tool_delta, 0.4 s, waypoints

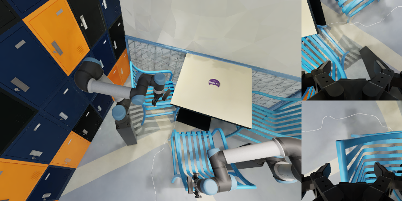R 305 1136 -36, 0 100 0, 5 0 100, 85. L 55 973 548, -1 100 -1, -52 -1 -85, 85. Camera 1270, 0 87 49, 100 0 0

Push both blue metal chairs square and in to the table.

R496466516500500493500
